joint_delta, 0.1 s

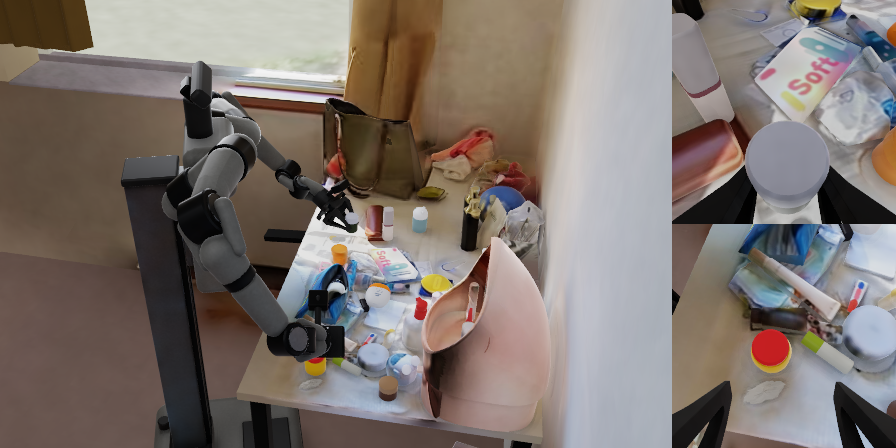R joints -43 100 -83 -96 28 -43 -46, 220 -338 146, 12 70 -71, 99 -15 2, 65. L joints 23 87 -12 -121 46 -14 -14, 379 240 59, 65 -60 -46, -67 -74 0, 36. Camera 97 -1530 1287, 11 82 -56, 99 -13 0

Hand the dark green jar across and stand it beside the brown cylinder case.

R514496498518497482503501 L501474503516486506492489
